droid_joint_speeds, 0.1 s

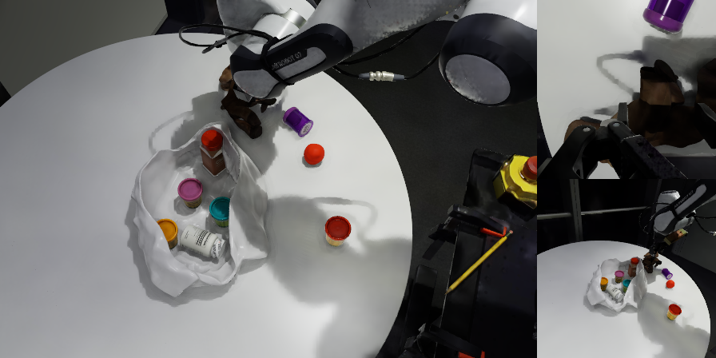R joints -9 53 -10 -85 -6 142 -7, 684 -242 97, 0 -20 -98, 6 98 -20, 60. Camera 391 425 972, 18 -46 -87, -93 -37 0

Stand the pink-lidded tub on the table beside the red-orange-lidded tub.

[0.02, -0.05, 0.00, -0.03, 0.00, -0.03, 0.01, 0.29]
